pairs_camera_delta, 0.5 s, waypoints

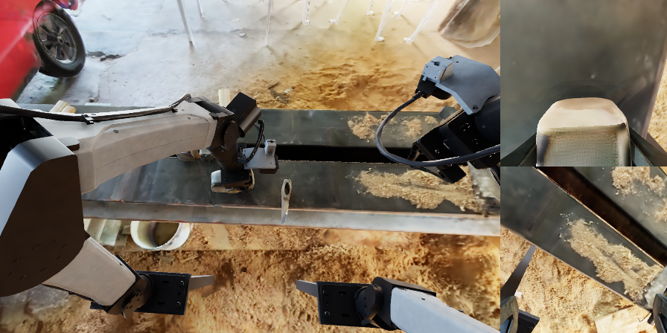R 295 -36 327, 8 17 98, 82 -58 4, 98. L -17 32 559, 24 47 85, 10 86 -50, 49. Camera 549, -2 -45 -89

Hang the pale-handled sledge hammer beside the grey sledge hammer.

R: position x=+0 y=+0 z=+0 grip=+1 | L: position x=+20 y=-67 z=-60 rotation rx=+10.9 ry=+6.3 rz=-4.0 grip=-43
